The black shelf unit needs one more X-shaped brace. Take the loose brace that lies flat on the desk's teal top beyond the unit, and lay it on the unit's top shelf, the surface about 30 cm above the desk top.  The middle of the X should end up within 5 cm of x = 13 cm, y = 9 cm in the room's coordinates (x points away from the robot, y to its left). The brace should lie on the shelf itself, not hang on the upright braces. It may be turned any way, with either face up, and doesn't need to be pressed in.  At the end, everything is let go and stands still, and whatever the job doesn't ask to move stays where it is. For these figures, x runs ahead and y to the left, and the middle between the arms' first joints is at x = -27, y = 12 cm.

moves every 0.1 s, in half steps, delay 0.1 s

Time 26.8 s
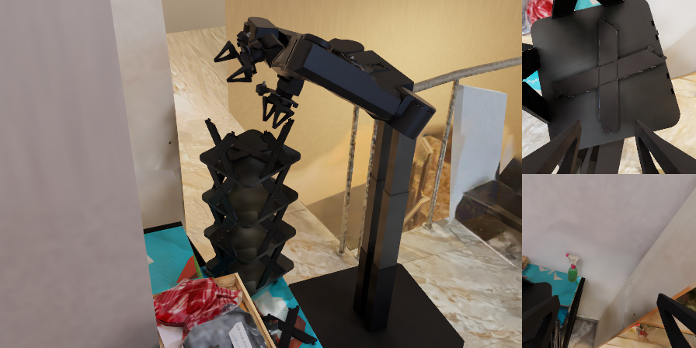C534 R466701692412532466457471585099e495695777 L505735664458587474447500585052e534651618

hold
hold
hold
hold
hold
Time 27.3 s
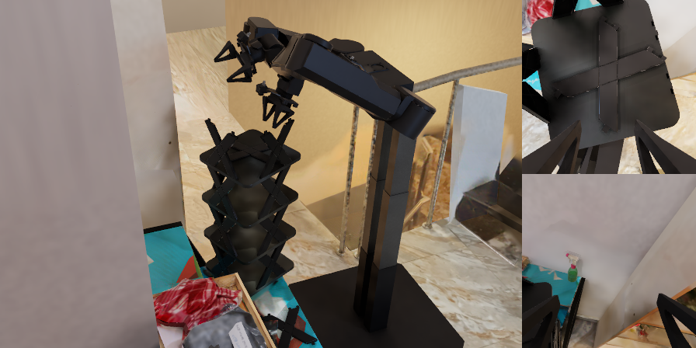C534 R466701692412532466457471585099e495695777 L505735664458587474447500585052e534651618

hold
hold
hold
hold
hold
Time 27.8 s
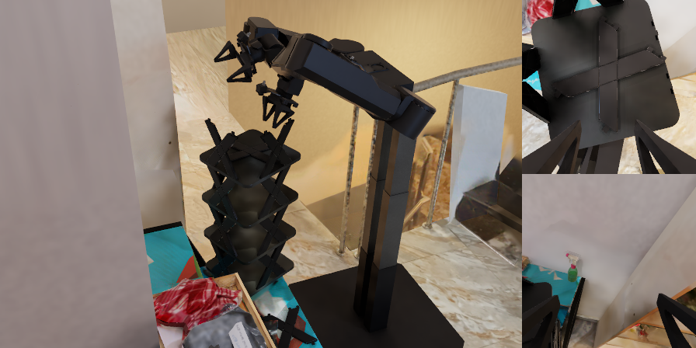C534 R466701692412532466457471585099e495695777 L505735664458587474447500585052e534651618

done
